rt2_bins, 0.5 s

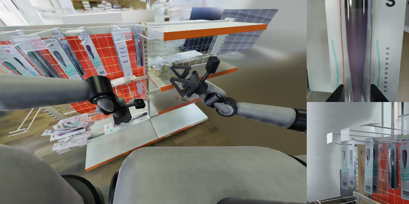R 378 -16 1071, 15 90 41, 99 -17 -1, 89. L 324 195 848, 18 -7 -98, -91 -39 -14, 19. Base. Camera 64 61 1244, 69 0 -72, -1 -100 0

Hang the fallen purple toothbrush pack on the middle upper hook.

0 128 128 128 128 128 128 3 128 128 128 128 128 128 216 146 136 128
